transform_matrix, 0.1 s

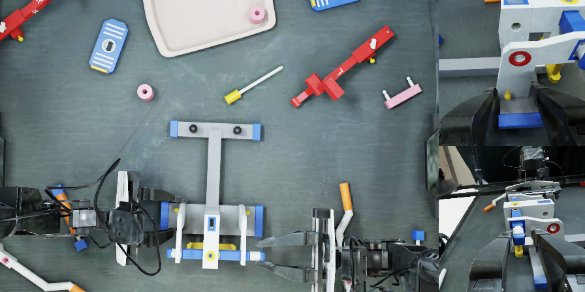R -142 -75 97, 3 100 4, 100 -3 -7, 20. L -86 61 28, -3 -91 -42, -100 3 0, 38. Camera 3 6 871, 3 -2 -100, 0 -100 2
right matrix: 0.066 0.997 0.032 -0.142 -0.042 -0.030 0.999 -0.075 0.997 -0.068 0.040 0.097; gripper: 0.020
left matrix: -0.007 -1.000 -0.025 -0.086 -0.415 0.026 -0.909 0.061 0.910 0.005 -0.415 0.028; gripper: 0.038

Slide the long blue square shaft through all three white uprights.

right matrix: 0.082 0.996 0.025 -0.143 -0.029 -0.023 0.999 -0.100 0.996 -0.082 0.027 0.098; gripper: 0.019
left matrix: -0.006 -1.000 -0.025 -0.087 -0.419 0.025 -0.907 0.062 0.908 0.005 -0.420 0.026; gripper: 0.025
